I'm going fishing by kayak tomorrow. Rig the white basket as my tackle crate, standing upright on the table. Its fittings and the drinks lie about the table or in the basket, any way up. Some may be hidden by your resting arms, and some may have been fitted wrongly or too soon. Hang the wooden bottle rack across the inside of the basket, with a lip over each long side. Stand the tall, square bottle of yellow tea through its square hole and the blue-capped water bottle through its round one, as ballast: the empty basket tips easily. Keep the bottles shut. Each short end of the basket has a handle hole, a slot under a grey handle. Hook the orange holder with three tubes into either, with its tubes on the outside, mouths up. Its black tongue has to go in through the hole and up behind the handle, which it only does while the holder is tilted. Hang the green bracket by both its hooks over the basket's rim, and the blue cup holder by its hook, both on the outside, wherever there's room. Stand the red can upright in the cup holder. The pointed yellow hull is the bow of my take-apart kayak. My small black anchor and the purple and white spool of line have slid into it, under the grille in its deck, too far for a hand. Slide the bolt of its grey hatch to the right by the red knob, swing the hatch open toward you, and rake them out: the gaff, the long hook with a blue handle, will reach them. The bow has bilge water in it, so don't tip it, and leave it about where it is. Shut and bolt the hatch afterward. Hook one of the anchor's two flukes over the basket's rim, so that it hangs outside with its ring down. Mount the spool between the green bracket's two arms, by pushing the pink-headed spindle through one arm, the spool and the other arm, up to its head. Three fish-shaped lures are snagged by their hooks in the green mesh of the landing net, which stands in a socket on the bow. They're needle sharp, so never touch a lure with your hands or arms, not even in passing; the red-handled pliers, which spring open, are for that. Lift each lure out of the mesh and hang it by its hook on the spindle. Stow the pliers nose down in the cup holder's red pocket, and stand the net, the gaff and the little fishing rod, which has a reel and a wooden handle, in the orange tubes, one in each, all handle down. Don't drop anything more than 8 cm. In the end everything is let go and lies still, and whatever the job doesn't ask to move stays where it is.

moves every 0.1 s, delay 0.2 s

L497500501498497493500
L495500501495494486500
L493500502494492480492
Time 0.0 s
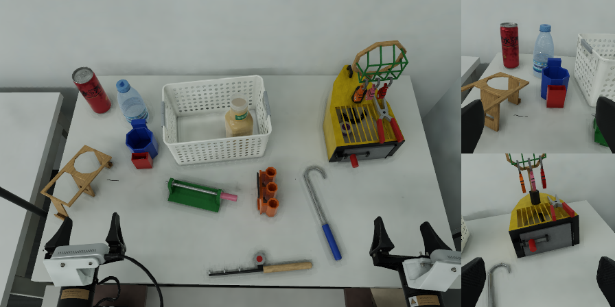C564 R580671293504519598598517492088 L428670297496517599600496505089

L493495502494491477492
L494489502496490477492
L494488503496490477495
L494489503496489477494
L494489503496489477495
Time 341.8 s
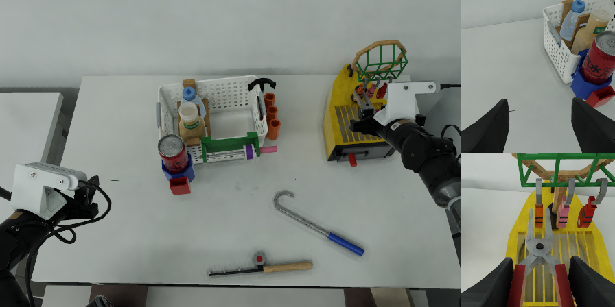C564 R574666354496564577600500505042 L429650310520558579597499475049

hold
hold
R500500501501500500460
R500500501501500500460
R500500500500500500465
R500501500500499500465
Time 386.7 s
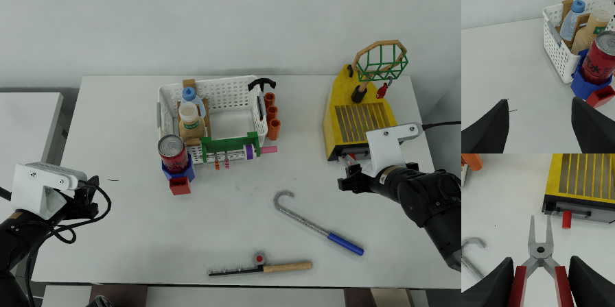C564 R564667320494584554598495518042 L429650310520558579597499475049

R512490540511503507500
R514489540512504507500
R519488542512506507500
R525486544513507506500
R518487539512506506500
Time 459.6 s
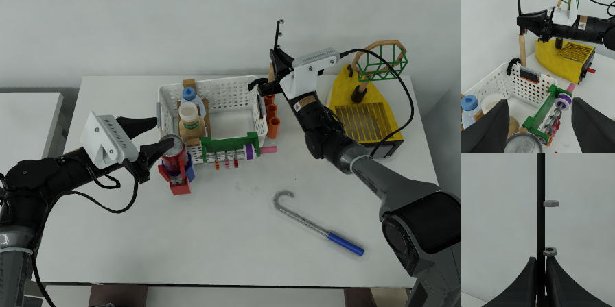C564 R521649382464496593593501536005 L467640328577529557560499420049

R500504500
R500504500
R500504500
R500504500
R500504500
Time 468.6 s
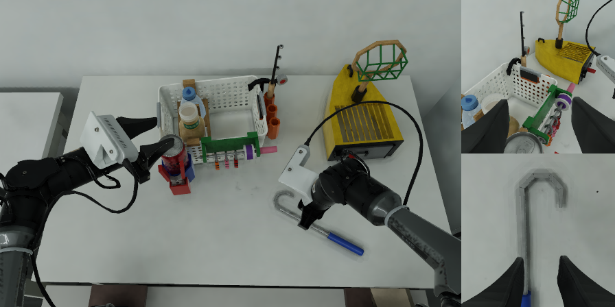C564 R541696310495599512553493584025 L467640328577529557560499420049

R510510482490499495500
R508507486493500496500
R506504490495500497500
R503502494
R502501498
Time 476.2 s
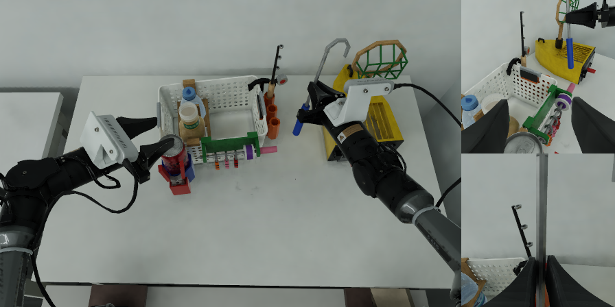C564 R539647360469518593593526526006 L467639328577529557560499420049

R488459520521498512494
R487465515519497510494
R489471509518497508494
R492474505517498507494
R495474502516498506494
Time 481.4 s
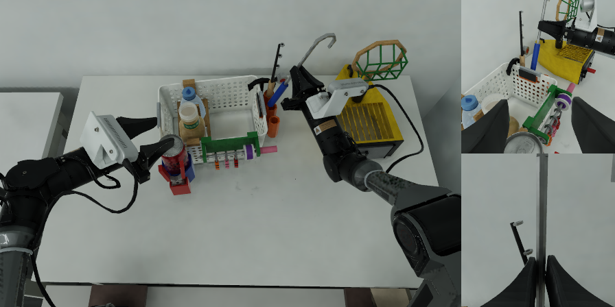C564 R533653374466486593586535537006 L467639328577529557560499420049

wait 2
R501501500
R501503500
R501504500
R501504501
R501504501
R501504501
R501504500
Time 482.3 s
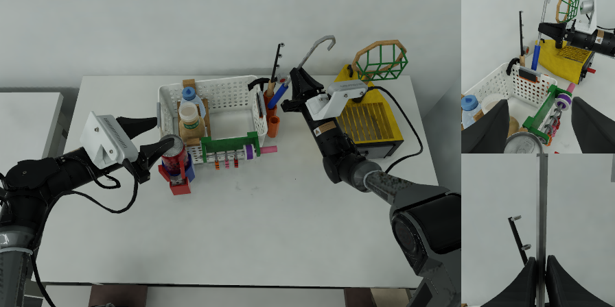C564 R533655374466487593586535537006 L467639328577529557560499420049

R501504500
R502503500
R503502501
R503502501
R503502501
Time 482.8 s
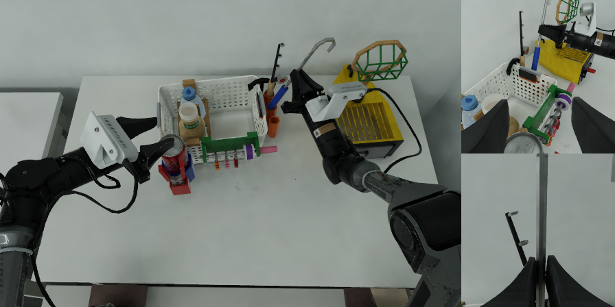C564 R533656374466486593586535537006 L467639328577529557560499420049

R502502500
R502502500
R501502500
R501502501
R501502501
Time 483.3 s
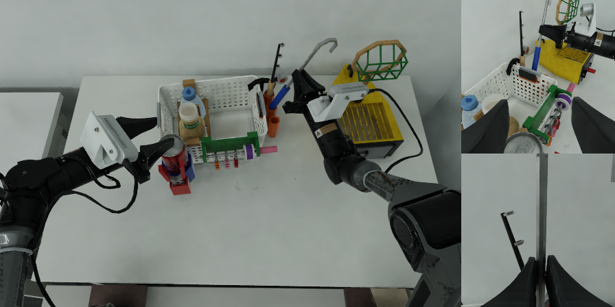C564 R534656374467486593586535536006 L467639328577529557560499420049

R501502500
R501502500
R501502500
R501502501
R501502501
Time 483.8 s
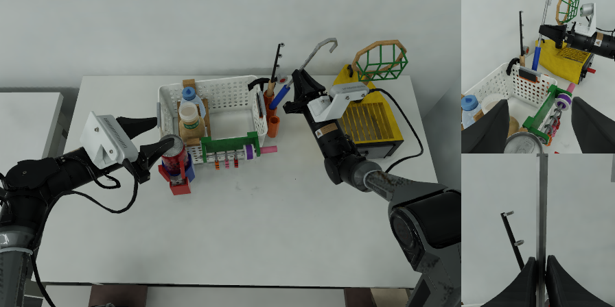C564 R534656374466486593586535537006 L467639328577529557560499420049

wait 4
R498501500
R497501500500500497494
R495501499501500496494
R494501499501501495494
R493501499501501494494
R492502499500500494494
R492502500500500494494
R492503500499501494494
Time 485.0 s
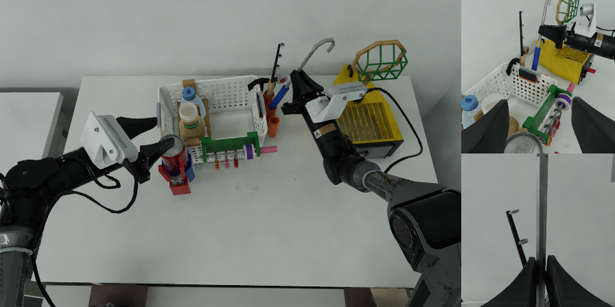C564 R533656374465485593587531538006 L467639328577529557560499420049

R492502500499501493494
R492502500500501494494
R493502500500501494494
R493501500500501494494
R493501500499501494494
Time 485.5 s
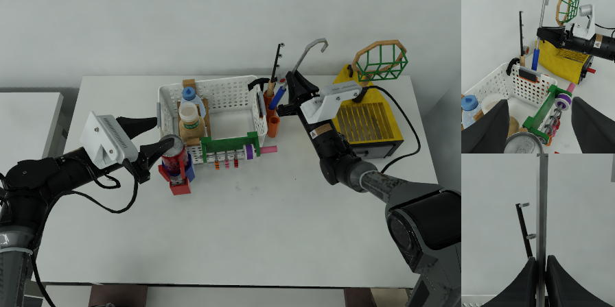C564 R530657374464487592589524538006 L467639328577529557560499420049

R493501500499501494494
R492502500499501494494
R492502500499501494494
R492503500499501494494
R492505500499501493494
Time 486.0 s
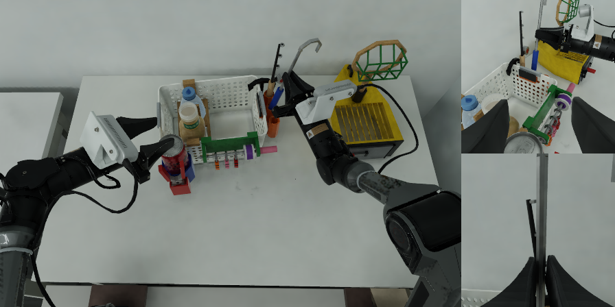C564 R528657373464488592591518538006 L467639328577529557560499420049

R492505500499500493494
R491506500499500493494
R492507500499501494494
R491507500499501494494
R492507500499501494494
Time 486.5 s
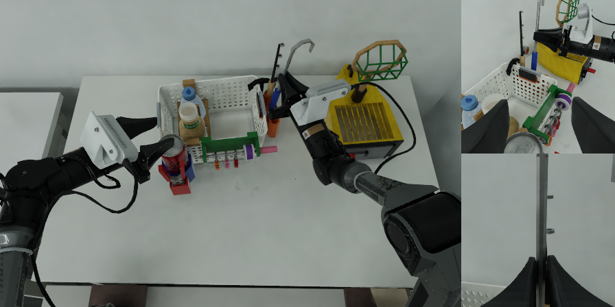C564 R526658373463490592592511538006 L467639328577529557560499420049

R492507500499500494494
R492506500499500494494
R492506500499501495494
R494508500499501496494
R496510500
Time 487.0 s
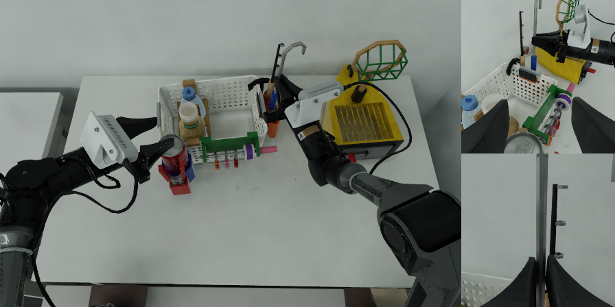C564 R523660373463493592593504538006 L467639328577529557560499420049

R498511500
R498511499
R499510499
R499508498
R499505498
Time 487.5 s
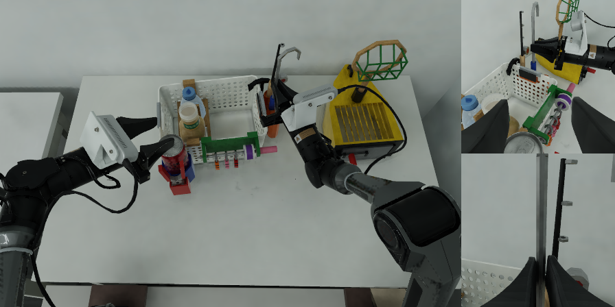C564 R523665373463496593593501537006 L467639328577529557560499420049

R499504499
R499504499
R499504500
R499503500
hold
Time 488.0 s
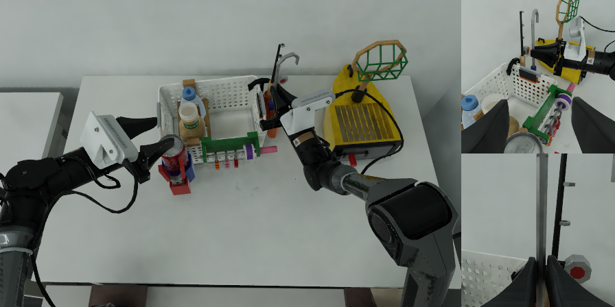C564 R522669373463496593593501537006 L467639328577529557560499420049

hold
hold
hold
R499499499500500501521
R499499500500500501521
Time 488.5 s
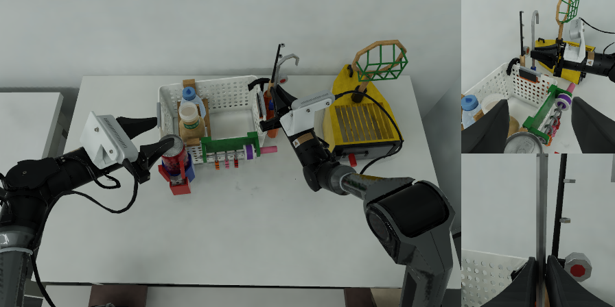C564 R522669373463495593593501537006 L467639328577529557560499420049

R499499499500500501514
R498497499
R498496499
R498496499
R503496486
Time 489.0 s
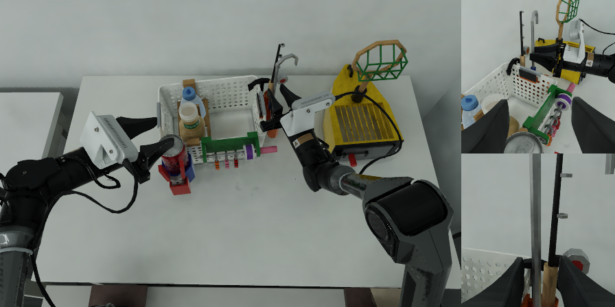C564 R523670373464496593593501536025 L467639328577529557560499420049

R509495474
R516489468500500502500
R521482469500501504500
R527478476499503505500
R534477484498505505500
R534482491498505505500
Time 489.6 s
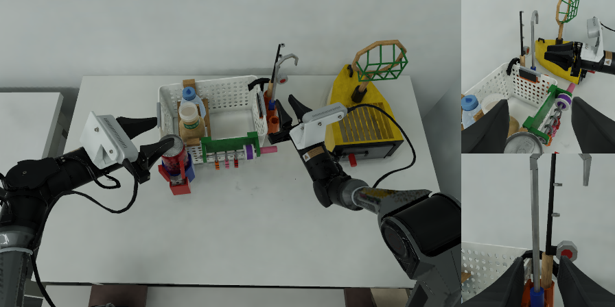C564 R528667363464496593593503536025 L467639328577529557560499420049

R537490493496504502500
R539497493495503500500
R541500491495502498500
R527504494496501498500
R527508494495500497506
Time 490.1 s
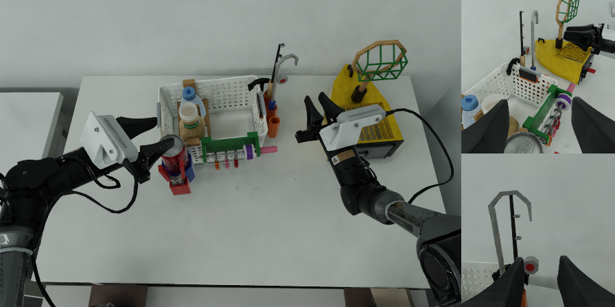C564 R545657358471494596595508529025 L467639328577529557560499420049

R532512494495500495506
R540514493494501494500
R529513496495501496500
R529517499493500496500
R534521502492500495500
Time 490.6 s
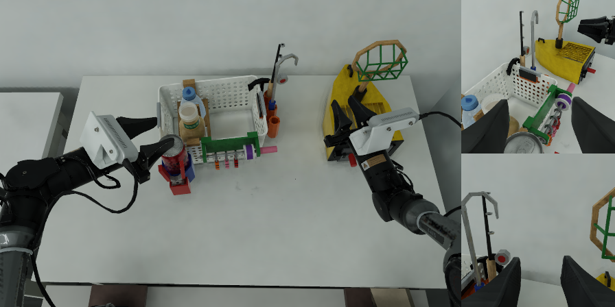C564 R558657354472497596596503528031 L467639328577529557560499420049

R539524503491500494500
R538526511490499495500
R537527520490499497500
R535527525490499498500
R525523519492501499500
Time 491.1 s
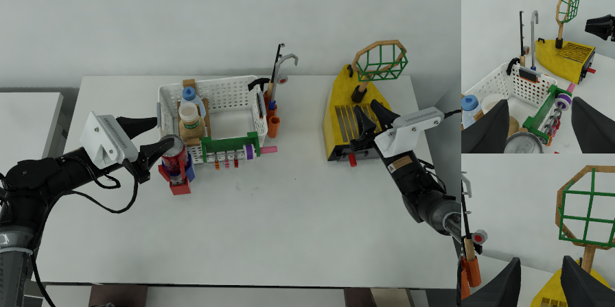C564 R571661356469505595595497531031 L467639328577529557560499420049

R520520519493501500500
R518518521494502501500
R519518523494502502500
R518517520495503502500
R515515516495503502500
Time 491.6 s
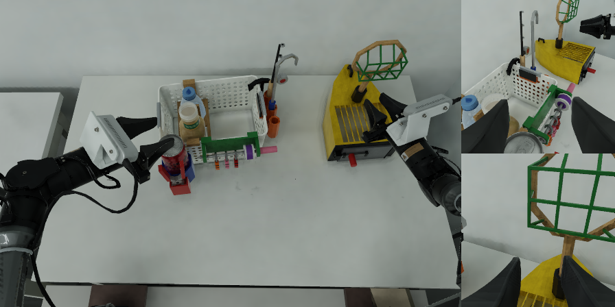C564 R577665363466510593594498534031 L467639328577529557560499420049

R514513514496504501500
R513512513496504502500
R513512513496504502500
R513512513496504502500
R513511512496504502500
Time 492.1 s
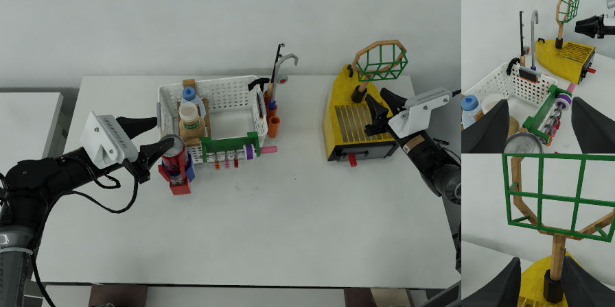C564 R579667367465511593594498535031 L467639328577529557560499420049

R513511511496504501500
R512510509496504501500
R511509507497504501500
R511508505497504502500
R511508504497504502500
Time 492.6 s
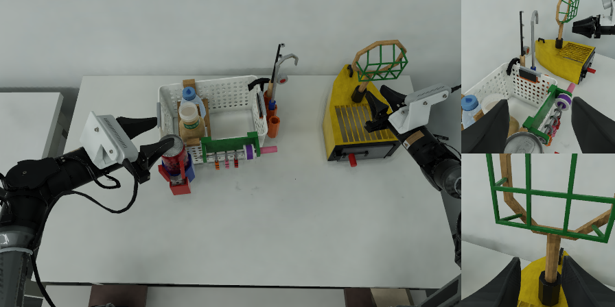C564 R580668369465512593593499536031 L467639328577529557560499420049

R510507504497504502500
R510507505497504502500
R508506504498504501500
R507504503499503501500
R504501501
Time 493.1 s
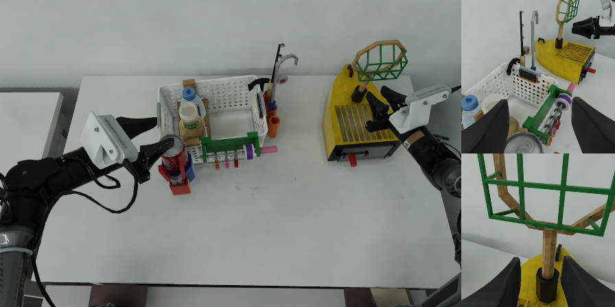C564 R581670370466514593594500535031 L467639328577529557560499420049

hold
hold
hold
hold
R497500506
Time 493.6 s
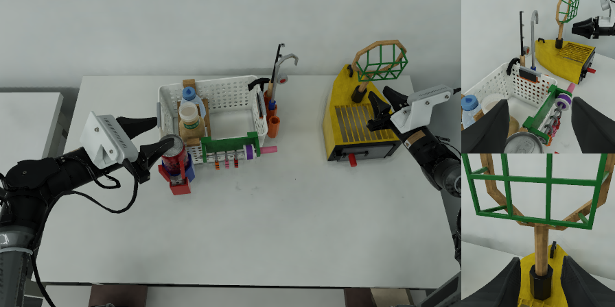C564 R583671370468514594595501532031 L467639328577529557560499420049

R495500512
R493501517
R491501518
R490501518
R490500516
R492500512
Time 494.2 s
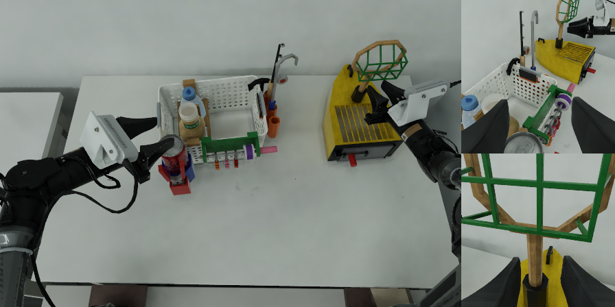C564 R582671376469514594595500532031 L467639328577529557560499420049

R492499510
R493499509
R494498507
R494498506
R493498506
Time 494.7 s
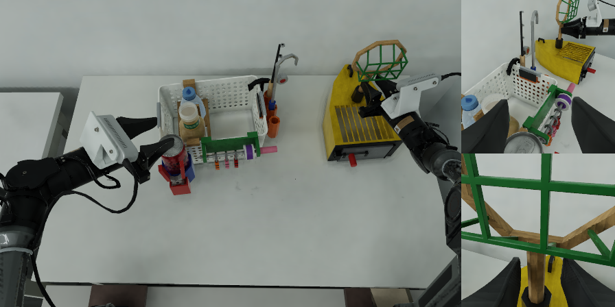C564 R580673381468515594595500532031 L467639328577529557560499420049

R493498506
R493498506
R493497504
R495496502
R495496501501499501475
